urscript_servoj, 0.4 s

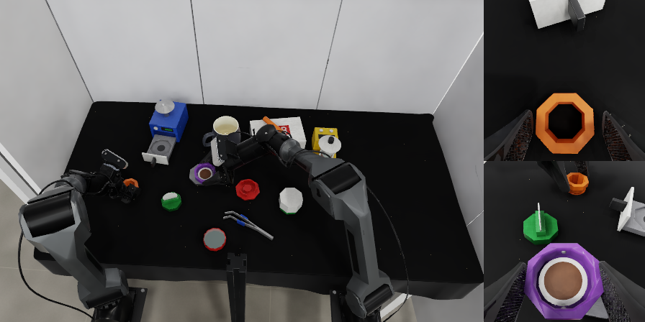R joints 32 123 -92 63 54 -106, 336 98 90, -11 82 -57, 98 18 7, 60. L joints 22 90 -39 -58 32 100, 324 333 24, 49 -28 -82, -49 -87 0, 62. Camera -243 -19 961, 58 1 -81, 2 -100 0
servoj([0.5567, 2.1555, -1.6066, 1.1002, 0.9433, -1.8489]) # right
rq_move(103) # right
servoj([0.3840, 1.5672, -0.6765, -1.0134, 0.5669, 1.7469]) # left
rq_move(97) # left

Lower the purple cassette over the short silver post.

servoj([0.5200, 2.1639, -1.5677, 1.1461, 0.8824, -1.8394]) # right
rq_move(128) # right
servoj([0.4171, 1.4814, -0.7024, -0.8854, 0.6539, 1.6193]) # left
rq_move(96) # left
